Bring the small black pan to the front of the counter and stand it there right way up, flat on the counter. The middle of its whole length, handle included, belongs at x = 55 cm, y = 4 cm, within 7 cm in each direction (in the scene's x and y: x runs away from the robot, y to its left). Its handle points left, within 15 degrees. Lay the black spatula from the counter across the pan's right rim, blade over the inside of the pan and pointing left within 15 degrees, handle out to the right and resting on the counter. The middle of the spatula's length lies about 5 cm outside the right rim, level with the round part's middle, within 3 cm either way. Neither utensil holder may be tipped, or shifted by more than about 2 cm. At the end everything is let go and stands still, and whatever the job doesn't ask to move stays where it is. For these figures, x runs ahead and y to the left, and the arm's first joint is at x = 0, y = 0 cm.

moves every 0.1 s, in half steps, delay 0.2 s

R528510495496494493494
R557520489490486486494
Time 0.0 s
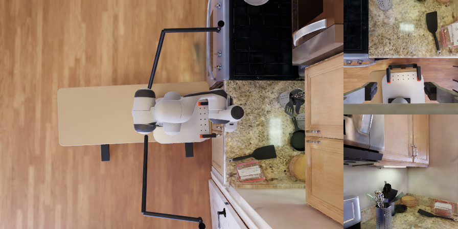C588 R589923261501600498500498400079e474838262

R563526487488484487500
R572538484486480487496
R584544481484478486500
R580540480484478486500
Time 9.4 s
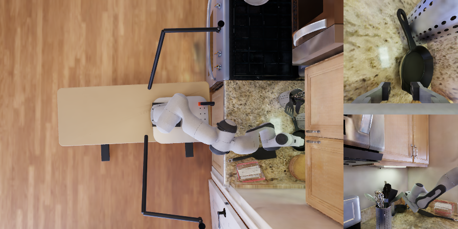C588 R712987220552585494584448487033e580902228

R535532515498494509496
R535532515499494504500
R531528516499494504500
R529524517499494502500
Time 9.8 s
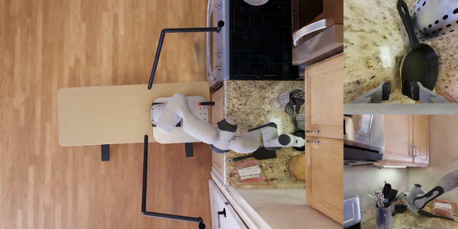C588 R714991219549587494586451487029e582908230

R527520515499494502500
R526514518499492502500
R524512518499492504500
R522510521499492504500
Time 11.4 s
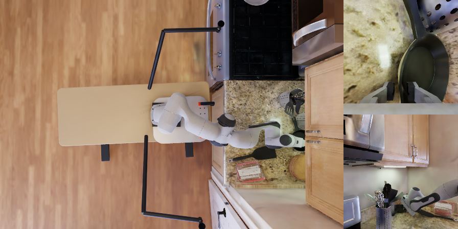C588 R719999217549587493586451486020e584926238

R505496528499492504500
R505496528499492504500
R505496528499492504500
R505496528499492504500
R506498521501494502500
R505498509
hold
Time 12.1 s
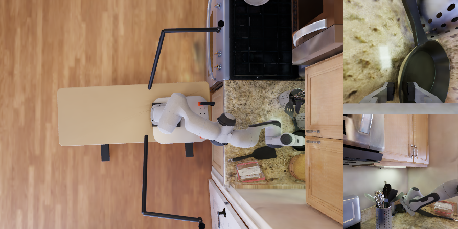C588 R720999220548588494587452489020e584926239

R500496494
R500496494
R500496494
R500496494
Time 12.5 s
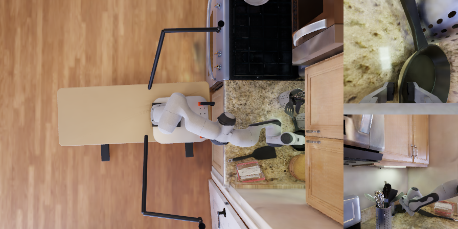C588 R720999221548588495587452490020e584926239

R500496494
R500496494
R500496494
R501496496
R501498496
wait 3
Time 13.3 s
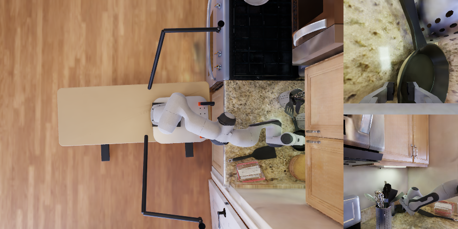C588 R720998221548588495587452490020e584926239

hold
hold
R501500502500500500480
R501500502500500500480
R501498502500500500494
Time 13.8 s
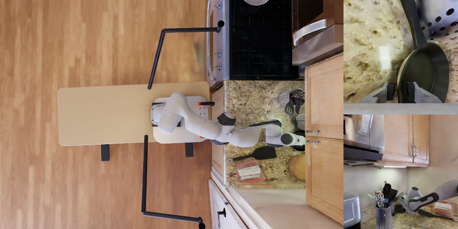C588 R720998221548588495587452490013e584926239

R501498502500500500495
R501498502500500500495
R501498502500500500495
R498488501
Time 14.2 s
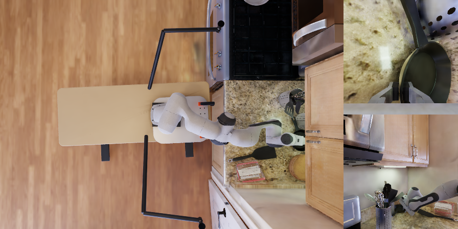C588 R720999220547588495587452490005e584926239

R496478499
R494472500
R491466498
R491466498
R495466497
R498466499
R499466498
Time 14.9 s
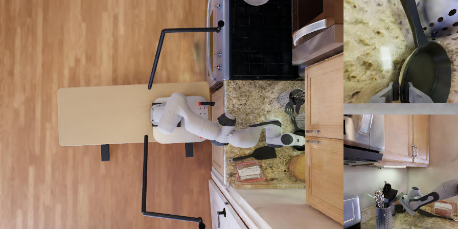C588 R719999221546589496588454490005e584924238

R499466498
R501466498
R501466498
R501466498498502494495
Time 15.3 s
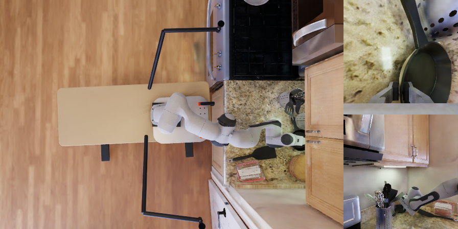C588 R719998221546589496588454490005e584923238

R501468498498502494495
R501466498498502494495
R503466497498502494495
R503466497498502494495
R503466497498502494495
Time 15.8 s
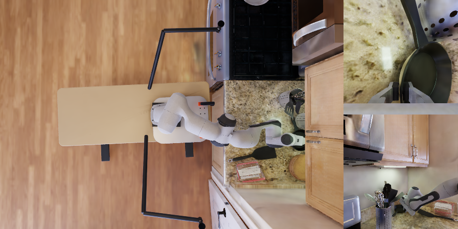C588 R718998221545589496589454490005e584923237

R503466497498502494495
R503466497498502494495
R501470498
R499478504
R497492511
R498502515
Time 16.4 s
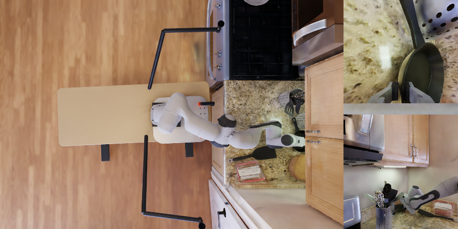C588 R719995219547588495587452489007e584921236

R496506518
R498508517
R498506517
R500504515
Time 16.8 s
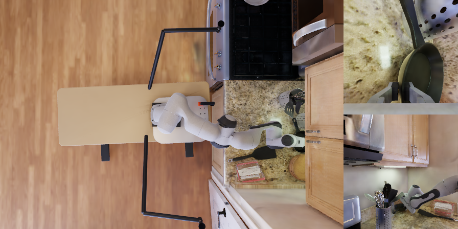C588 R719994218547588495587452489007e584919235

R500502515
R500502515
R484480511
R469460506
R443448503
R419442501
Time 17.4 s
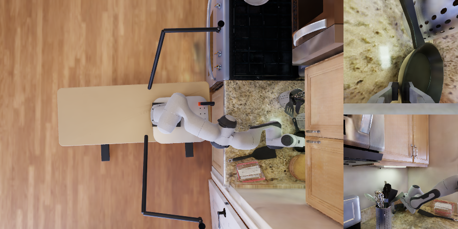C588 R719993218548588495587452489007e583917234

R408448504
R395462526500502506493
R391476548500504506493
R388484568502506506493
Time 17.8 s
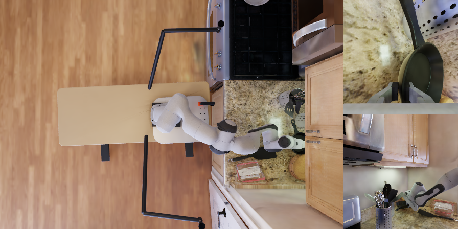C588 R712985215549587494586450489007e580902228

R413490563
R418490566501504504493
R423490568501506502493
R420490578499506502493
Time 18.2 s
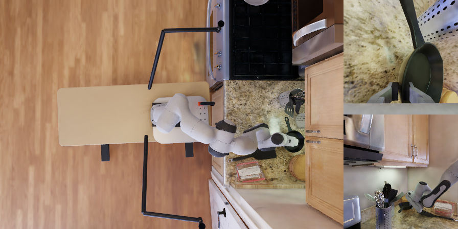C588 R699984220547588493587452485007e576886228

R437490567
R436488569498504501493
R434486570500506500493
R427488574500508500493
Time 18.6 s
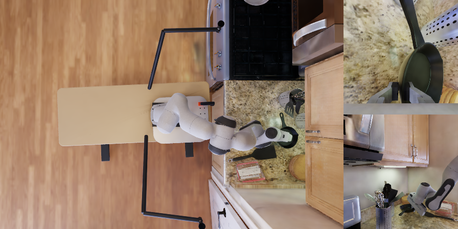C588 R689985228546588491587453482007e575877233

R440488562
R439486564498506501493
R435486565498506499493
R428488571498506499493
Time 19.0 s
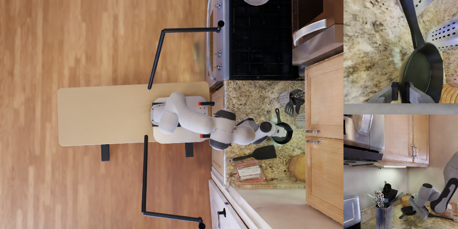C588 R680985236545589489586454478007e574870241

R444488561
R441488564500504500493
R439486564500506500493
R430488569500506500493
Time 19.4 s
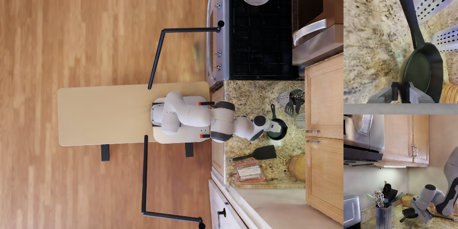C588 R671985244545589487585454474007e573865252

R445488556
R444488561498504501493
R440488562498506501493
R433488566498506501493
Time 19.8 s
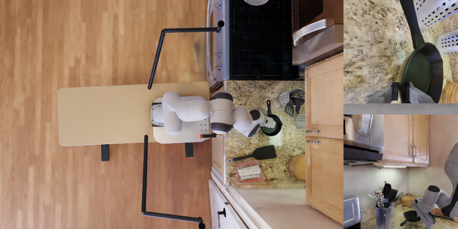C588 R662985251544589486584454470007e571861263

R448490553
R445490556496504501493
R443490557496504499493
R435490559496506499493
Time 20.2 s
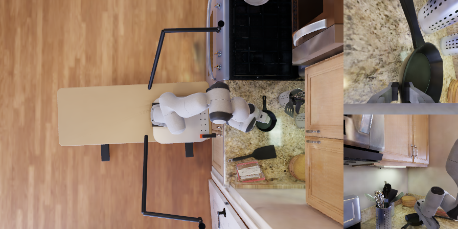C588 R653985260542589484582455466007e567859276

R452490550
R452500552496504499493
R450504551496504499493
R444508553496506499493
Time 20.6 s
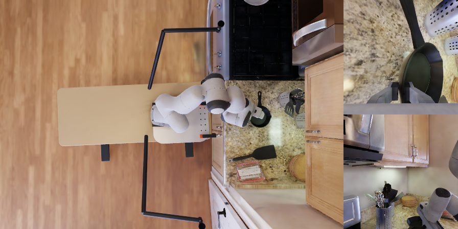C588 R643985268541589483581455462007e562857288

R453528548496504499493
R467544540
R484550525493498498493
R500542508491498496493
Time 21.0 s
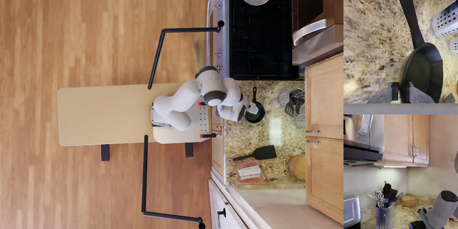C588 R633986276540590482580457458007e556857298

R510538499491496496493
R516532498491496496493
R518530497493494496493
R521526501492494494493
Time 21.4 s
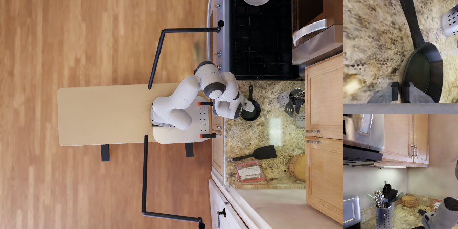C588 R629993279539590482580457457007e556863306

R521526501492494494494
R519526501491494496494e504546538
R519528501491494496494e505544534
R519530501491494496495
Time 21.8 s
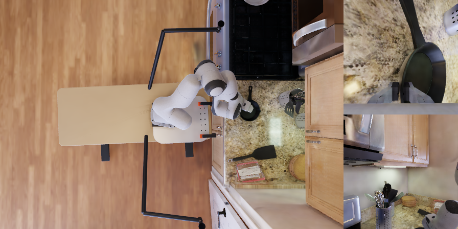C588 R629995279539590482579457456006e557867309

R517526502491492496495
R516524500489492499495
R516520500489490499495
R516516498489490499495
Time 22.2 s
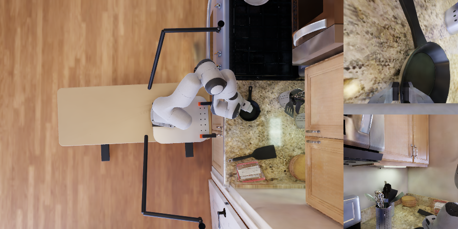C588 R629997279540590482578457455006e557869310

R516516498491492498495
R516514498491492498495
R516514498491492498495
R516514498489492499495
R516514498489490499495
R516514498489490499495
R516514498489490499495
R516514498489492499495
R516514498489492499495
R515514500491492498495
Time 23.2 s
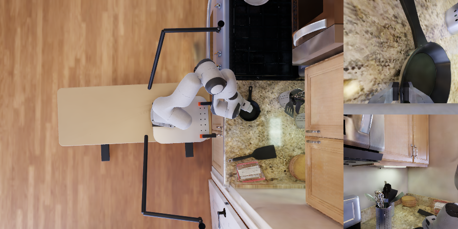C588 R629998279540590482578456456005e557870311

R513512501492492500495
R512510499494494500496
R510508499494494500496
R510508499494494500496
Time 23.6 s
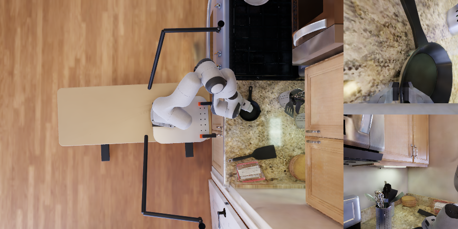C588 R629998279540590481579456457005e557871312

R510508499494494500496
R510508499494494500496
R510508499494494500496
R510508499494494500496
R506508498496496499496
R502508499
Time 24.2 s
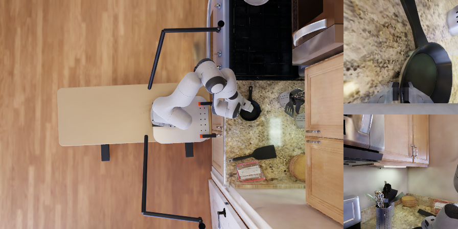C588 R630998279541589481579455459005e557871312

R499508498
R499508498
R498508499
R498508499
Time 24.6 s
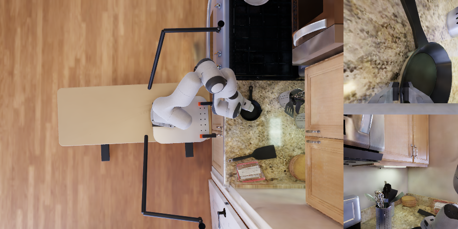C588 R631998279541589481579455460005e558872312

R498508499
R498508499
R498508499
R498508499
R498508499
R497508497
R497506497
R497506497
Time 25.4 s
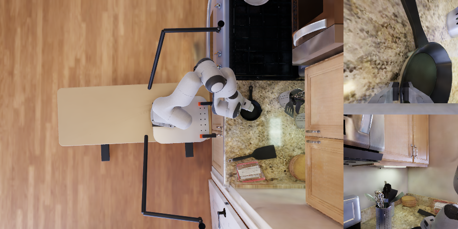C588 R631998279542589480579454460005e557872313

R498506499
R498502499499500502514
R500498500499500502512
R498494501499500502524
R494490502499502502511
R481468505499502502508
